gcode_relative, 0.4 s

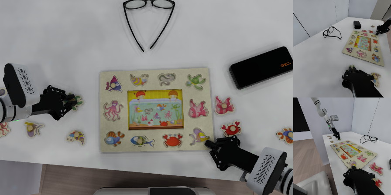R 221 -126 20, 42 72 -56, 86 -50 0, 0. L 334 238 20, 28 -55 -78, -90 -44 -1, 12. Camera 151 2 852, 23 4 -97, 1 -100 -4

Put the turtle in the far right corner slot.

T2 G91 G1 X0.6 Y-3.6 Z11.4 A0.1 B0.1 C0.0 S0.0
